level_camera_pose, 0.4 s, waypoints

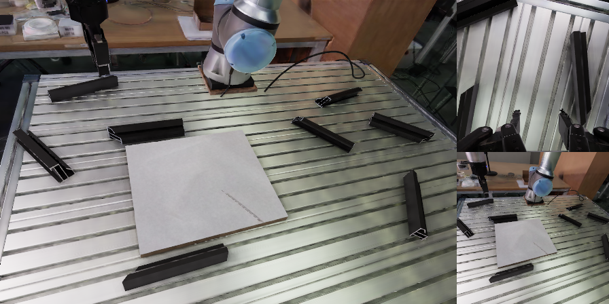R -254 377 601, 1 100 0, -50 1 86, 48. Camera 494, 9 72 69, 99 -13 0
R437594400501600500450501586048

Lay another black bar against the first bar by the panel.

R419592414501600500441501580048
